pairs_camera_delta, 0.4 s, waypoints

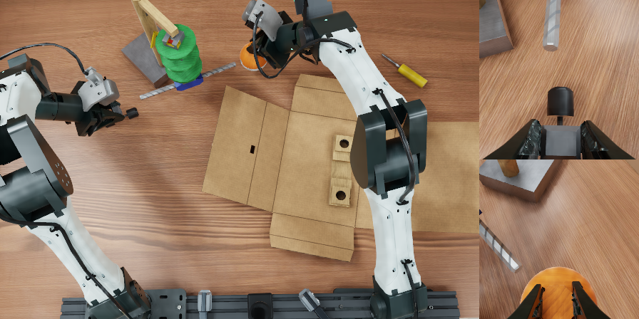R 31 -252 909, -68 -6 73, 38 -88 28, 21. L -276 -108 921, 68 -1 73, 37 87 -33, 22. Camera 890, -5 -32 -95

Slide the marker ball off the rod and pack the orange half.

R: position x=+5 y=+7 z=-25 rotation rx=-8.9 ry=-2.6 rz=+5.2 grip=-21 | L: position x=+10 y=+0 z=-44 rotation rx=+2.1 ry=+0.6 rz=+0.7 grip=-22
